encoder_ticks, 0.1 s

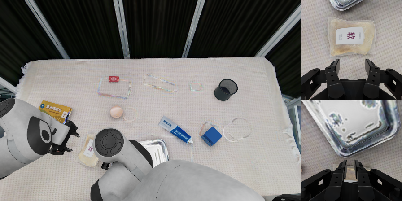R joints 21 13 28 -141 -4 163 112, 323 161 101, 5 18 -98, -97 25 0, 17. L joints -4 -2 19 -156 -16 146 92, 360 328 97, -7 -19 -98, -95 30 1, 51. Camera 225 2 857, 41 1 -91, 4 -100 1
2287,2201,2369,439,1998,3903,3323,17,2004,2021,2269,274,1868,3706,3092,51

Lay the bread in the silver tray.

2319,2228,2344,461,1964,3910,3361,17,2003,2040,2271,283,1842,3708,3123,51
